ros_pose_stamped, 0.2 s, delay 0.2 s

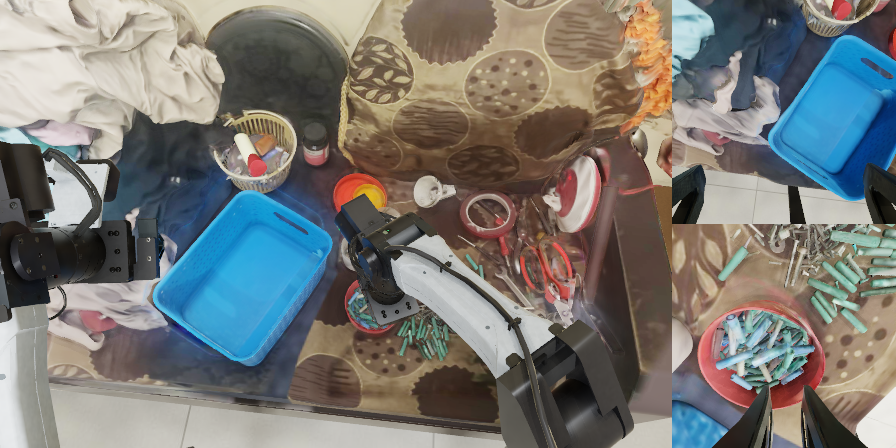R 271 -62 85, 2 0 -100, -95 -32 -2, 21. L 273 279 316, 48 1 -88, 2 -100 0, 98. Camera 27 3 858, 45 1 -89, 0 -100 -2
right_pose: {position: {x: 0.2710, y: -0.0624, z: 0.0851}, orientation: {x: -0.812, y: 0.583, z: -0.008, w: 0.007}}
right_gripper: {position: 0.0208}
left_pose: {position: {x: 0.2733, y: 0.2792, z: 0.3162}, orientation: {x: -0.969, y: -0.012, z: -0.245, w: 0.001}}
left_gripper: {position: 0.0982}

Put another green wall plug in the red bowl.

right_pose: {position: {x: 0.2247, y: -0.0973, z: 0.0804}, orientation: {x: -0.911, y: 0.411, z: -0.027, w: -0.015}}
right_gripper: {position: 0.0216}
